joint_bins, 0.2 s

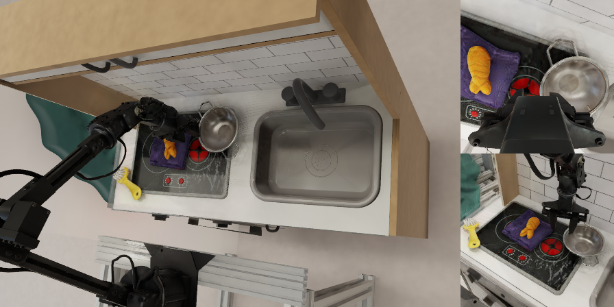R joints 0 20 23 1 46 -19, 314 1 61, 1 0 -100, 32 -95 1, 33. Camera 152 -501 696, 16 52 -84, 10 -85 -51

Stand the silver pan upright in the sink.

126 129 128 128 127 126 148
